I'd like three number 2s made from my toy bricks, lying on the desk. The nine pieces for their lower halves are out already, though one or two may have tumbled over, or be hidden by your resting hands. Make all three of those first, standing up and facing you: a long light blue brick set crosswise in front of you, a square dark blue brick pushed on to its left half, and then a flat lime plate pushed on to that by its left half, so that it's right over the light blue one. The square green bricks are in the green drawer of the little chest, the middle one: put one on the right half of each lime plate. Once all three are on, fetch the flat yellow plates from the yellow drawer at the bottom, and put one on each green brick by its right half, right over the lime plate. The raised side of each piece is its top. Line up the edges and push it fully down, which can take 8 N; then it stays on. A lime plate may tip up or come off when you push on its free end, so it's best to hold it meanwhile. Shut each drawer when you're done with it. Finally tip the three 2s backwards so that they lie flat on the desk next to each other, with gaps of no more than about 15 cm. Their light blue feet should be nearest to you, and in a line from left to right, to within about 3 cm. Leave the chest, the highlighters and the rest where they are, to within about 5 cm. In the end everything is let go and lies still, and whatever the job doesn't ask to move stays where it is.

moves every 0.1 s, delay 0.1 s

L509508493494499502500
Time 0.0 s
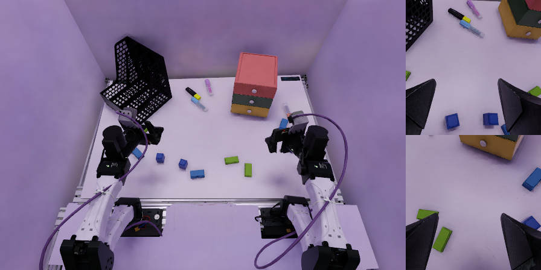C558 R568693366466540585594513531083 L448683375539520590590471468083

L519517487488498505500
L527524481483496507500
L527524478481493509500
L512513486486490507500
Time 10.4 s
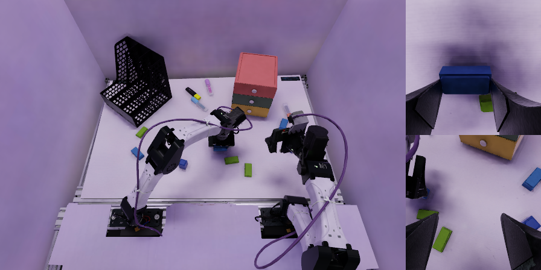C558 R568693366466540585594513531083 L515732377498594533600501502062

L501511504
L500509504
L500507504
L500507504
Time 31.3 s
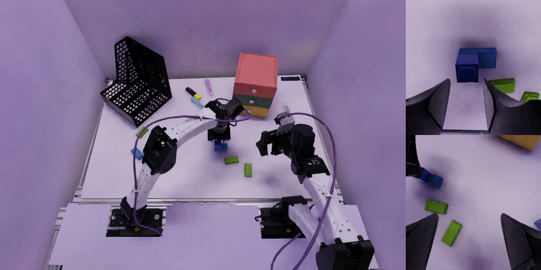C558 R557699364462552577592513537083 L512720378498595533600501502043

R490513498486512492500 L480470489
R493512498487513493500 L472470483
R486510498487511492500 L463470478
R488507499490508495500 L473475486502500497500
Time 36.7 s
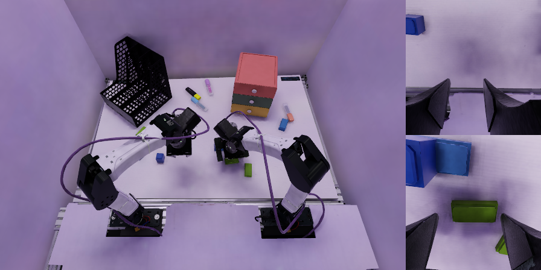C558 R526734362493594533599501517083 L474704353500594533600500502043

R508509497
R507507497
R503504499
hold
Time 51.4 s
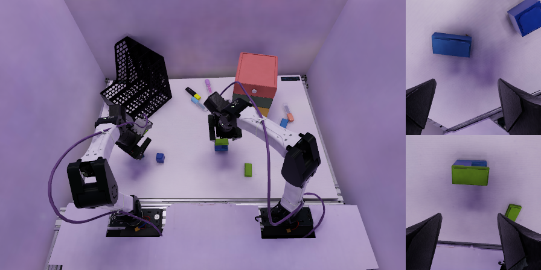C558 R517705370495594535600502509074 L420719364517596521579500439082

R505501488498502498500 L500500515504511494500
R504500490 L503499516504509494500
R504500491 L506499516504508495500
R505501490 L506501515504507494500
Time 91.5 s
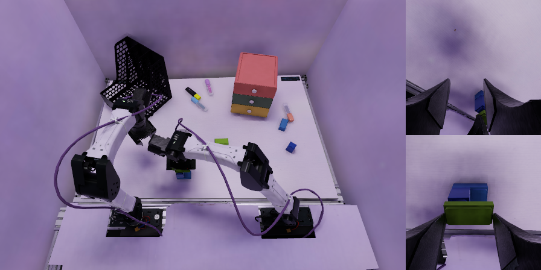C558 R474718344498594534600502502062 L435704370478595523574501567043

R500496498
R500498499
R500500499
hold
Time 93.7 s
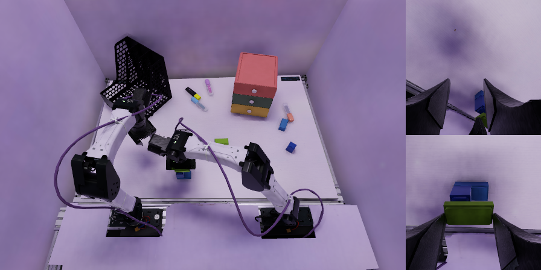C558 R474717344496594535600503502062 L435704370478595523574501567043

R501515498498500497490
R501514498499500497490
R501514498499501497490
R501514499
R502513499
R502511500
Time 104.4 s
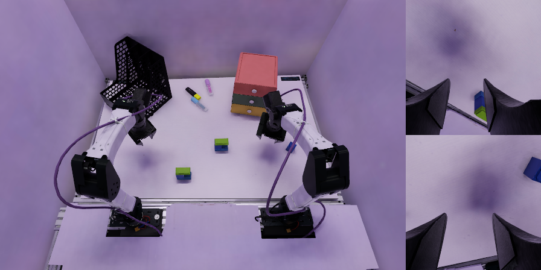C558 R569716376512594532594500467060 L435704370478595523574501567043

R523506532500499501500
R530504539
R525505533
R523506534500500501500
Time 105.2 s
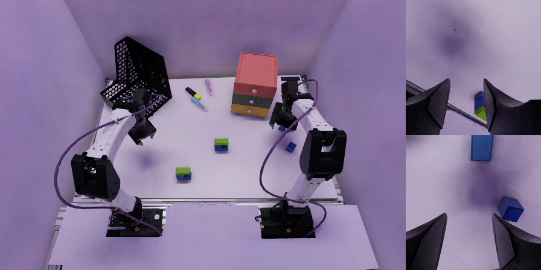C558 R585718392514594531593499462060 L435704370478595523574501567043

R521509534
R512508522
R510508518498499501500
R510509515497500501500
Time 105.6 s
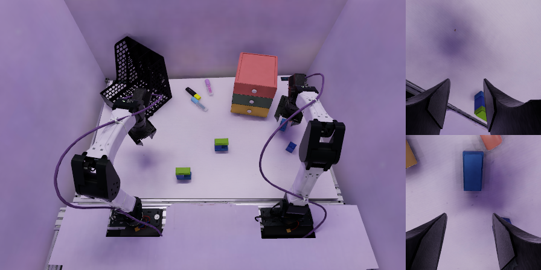C558 R591718400514594532592500460060 L435704370478595523574501567043

R511509518497500501500
R512511517497501502500
R510512513497500502500
R508512510497500502500
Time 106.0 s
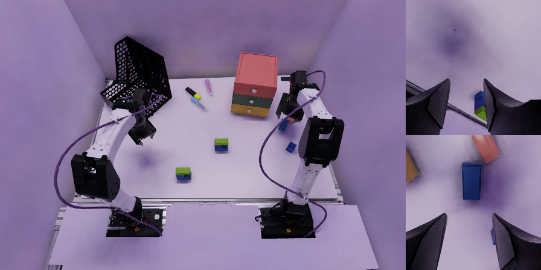C558 R594718404515594532591500459060 L435704370478595523574501567043

R507513510
R506514511
R507515511
R506514510
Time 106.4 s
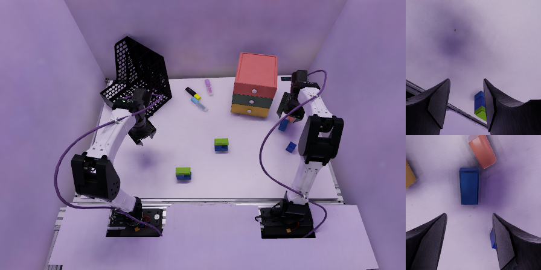C558 R595719406515594531591499458060 L435704370478595523574501567043

R504512509
R503509508
R502508508
R502508508
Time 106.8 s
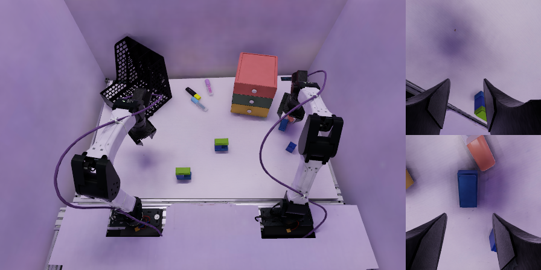C558 R596721406515594530591499458060 L435704370478595523574501567043

R502508508
R502508506
R502507502
R501503501
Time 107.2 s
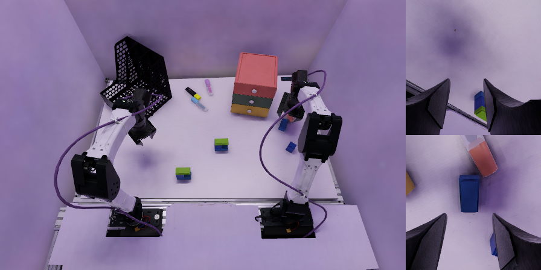C558 R596722408514595530591500459060 L435704370478595523574501567044

hold
R500498501
hold
hold
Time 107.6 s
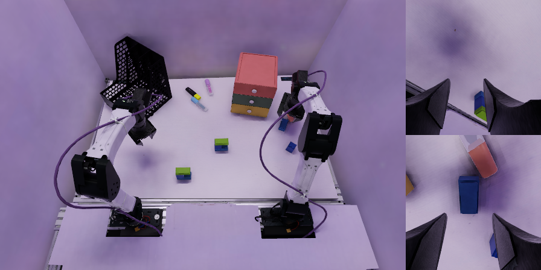C558 R596723408513595530591500459060 L435704370478595523574501567044

hold
R499508499
R498516497
R498516497
R498521496
R499520498
R499517500
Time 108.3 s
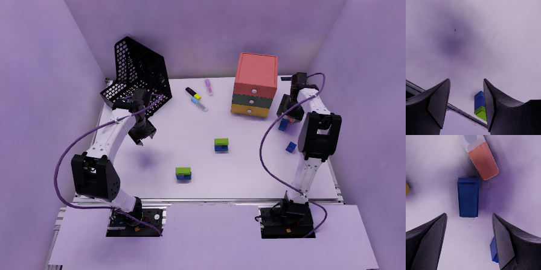C558 R596726408513594530591500459060 L435704370478595523574501567044

R499519498
R499520498
R499521497
R499518496
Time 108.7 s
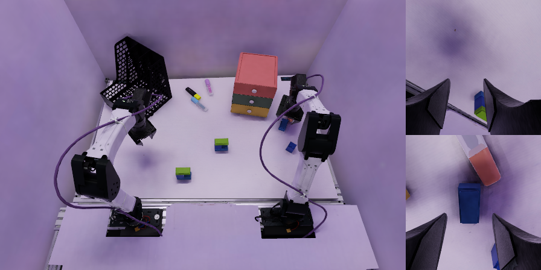C558 R597728409513594531591501459060 L435704370478595523574501567044

R499517496
R499517496
R499519496
R499519495497500501500
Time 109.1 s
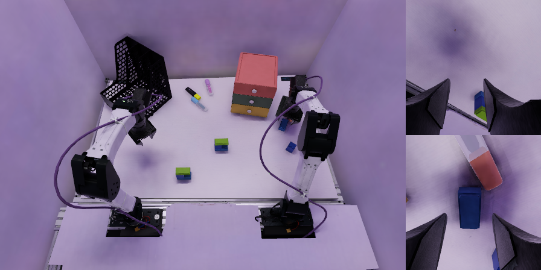C558 R597730410513594532591501459060 L435704370478595523574501567044

R499517494497500501500
R499513494
R499510495
R499509495
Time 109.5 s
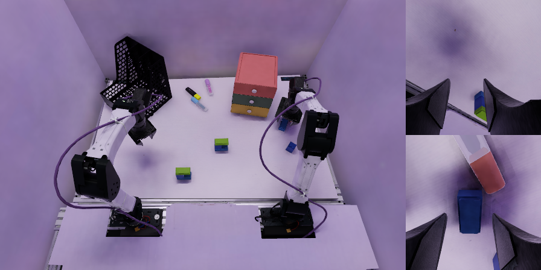C558 R596732410513594531591501459060 L435704370478595523574501567044

R499509494
R500508494
R500506495
R500502499
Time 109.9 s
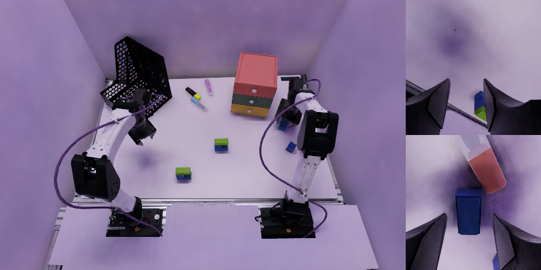C558 R596734408513595529591501459060 L435704370478595523574501567044

hold
hold
hold
R500500500500500500460
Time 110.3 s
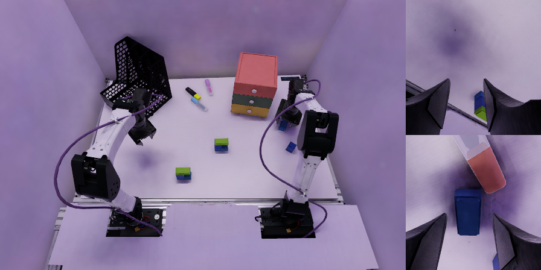C558 R596734408512595529591501459060 L435704370478595523574501567044

R500500500500500500460
R500500500500500500468
R500500500500500500488
R500500500500500500488
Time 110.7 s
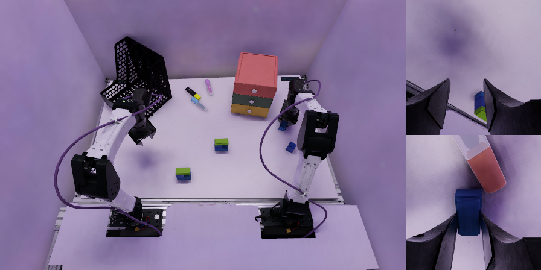C558 R596734408512595529591501459030 L435704370478595523574501567044

R500500500500500500488
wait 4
R497486498500498500490
R494473495500495500490
R487469483500488500490
R480467471500481500490
R480467471502481500490
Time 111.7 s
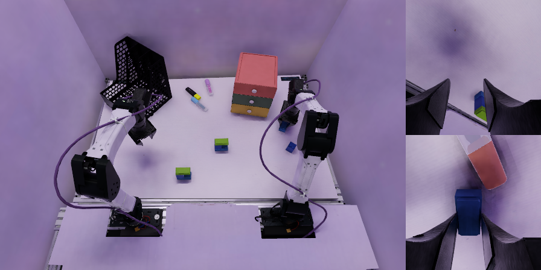C558 R596734406511596528593500463030 L435704370478595523574501567044

R477471466503479499490
R474477467503477500490
R476485470503479500490
R474485471504477500490
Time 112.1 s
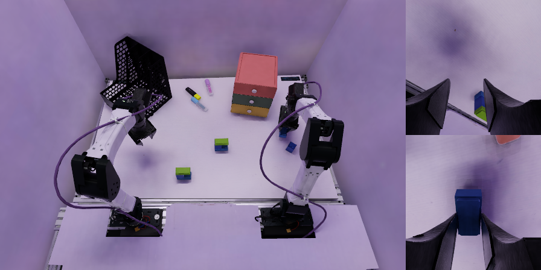C558 R591729394506596527598500480030 L435704370478595523574501567044

R473485474505476500490
R475485477505479500490
R471484478506478500490
R468486478506477501490
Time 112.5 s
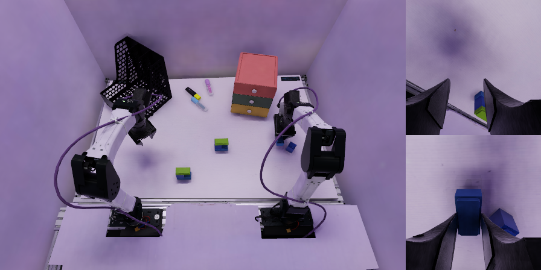C558 R584729384500596527600500500030 L435704370478595523574501567044

R471488479505480501490
R466488479504478501490
R464488480504477501490
R468490481504480501490
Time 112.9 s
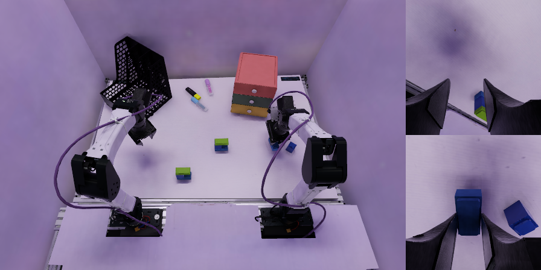C558 R576728377494596528598500519030 L435704370478595523574501567044

R464491479504479501490
R464491477504478502490
R468491480503481501490
R465491479503479502490
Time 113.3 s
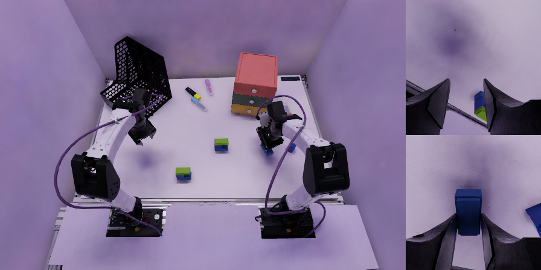C558 R567728370489596527592500539030 L435704370478595523574501567044

R463491478503479502490
R468494477502481502490
R465493475501480502490
R465493474501479502490
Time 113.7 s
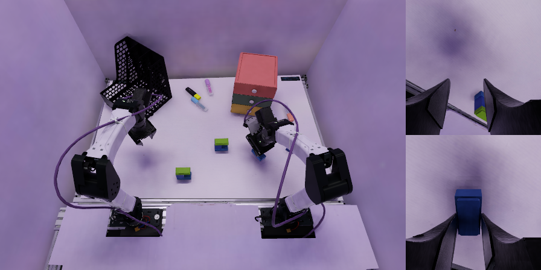C558 R556727365483595525582500557030 L435704370478595523574501567044

R470493476501482501490
R467494472501480501490
R466494471500479501490
R471494474500482501490
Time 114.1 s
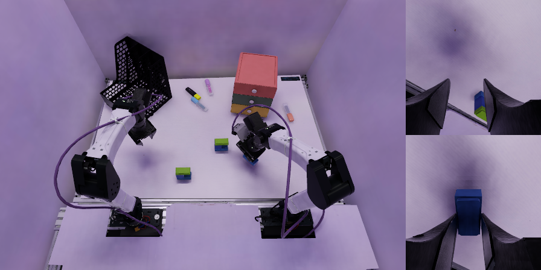C558 R547727359478595522570500572030 L435704370478595523574501567044

R469495472500480502490
R468495471500480502490
R472494474500482502490
R466494476500480502490
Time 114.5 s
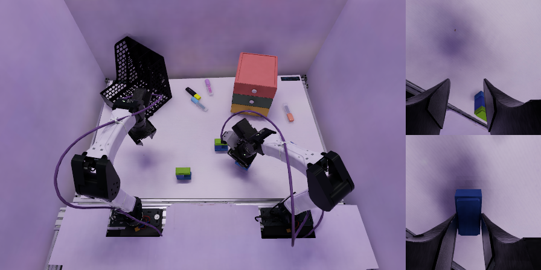C558 R537727352474595517554500584030 L435704370478595523574501567044

R463494479500480502490
R467494484500482501490
R460493488500480502490
R455491493501479503490
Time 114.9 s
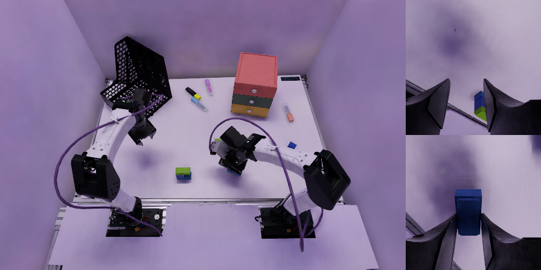C558 R528728345472596510537501593030 L435704370478595523574501567044

R458490495501482503490
R457492496501481503490
R459493496500481503490
R461493497500482503490
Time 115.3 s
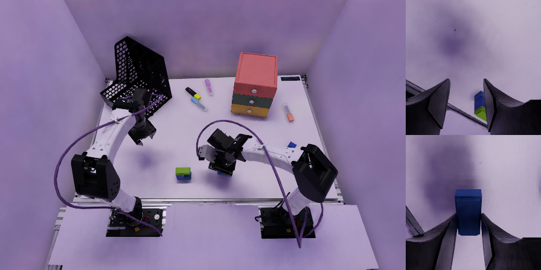C558 R517728344471595506520501598030 L435704370478595523574501567044

R471493497500486502490
R479498496500488502490
R485501496500490502490
R486504497499490502490
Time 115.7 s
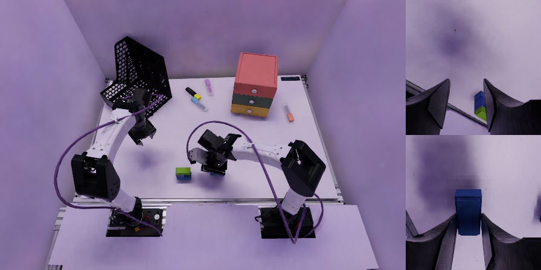C558 R510730344470595502508501600030 L435704370478595523574501567044

R485504498500491503490
R485501498500492504490
R486499498501494504490
R488500498501495504490
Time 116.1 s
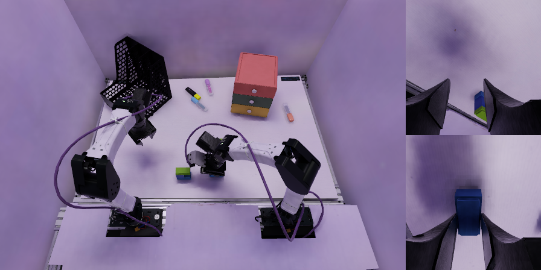C558 R509733344471596499502501600030 L435704370478595523574501567044

R489502497500497503490
R491505497500497503490
R494505495499498502490
R495503494499498502490
